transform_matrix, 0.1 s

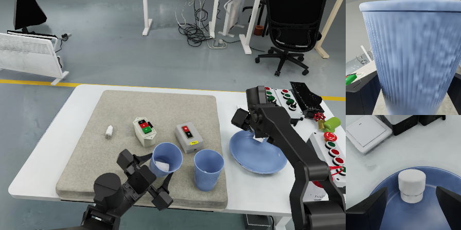R 587 -232 24, 57 -32 -76, -53 -85 -4, 58. L 381 98 66, 83 -56 -3, -53 -75 -39, 64. Camera -1 38 605, 74 6 -67, 9 -100 2
right matrix: 0.629 -0.529 0.570 0.587 -0.421 -0.848 -0.323 -0.232 0.654 -0.037 -0.755 0.024; gripper: 0.058
left matrix: -0.200 -0.526 0.827 0.381 -0.341 -0.754 -0.561 0.098 0.919 -0.394 -0.029 0.066; gripper: 0.064

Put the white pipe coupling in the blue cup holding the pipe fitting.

right matrix: 0.627 -0.529 0.572 0.600 -0.416 -0.848 -0.328 -0.240 0.658 -0.032 -0.752 0.000
left matrix: -0.199 -0.525 0.828 0.381 -0.341 -0.755 -0.560 0.098 0.919 -0.394 -0.029 0.066; gripper: 0.053
